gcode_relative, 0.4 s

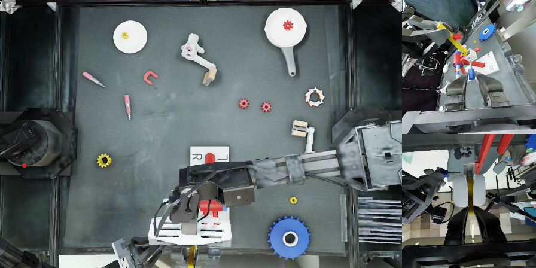R -254 24 247, -80 1 -60, -3 -100 2, 12. L -233 88 162, 33 -87 -36, -71 2 -70, 15. Camera -21 -3 832, 6 1 -100, 0 -100 -1

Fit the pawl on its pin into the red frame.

T1 G91 G1 X0.9 Y1.0 Z-0.2 A0.5 B-0.4 C0.2 S0.0
T2 G91 G1 X0.0 Y0.0 Z0.0 A-0.1 B0.1 C0.1 S0.0
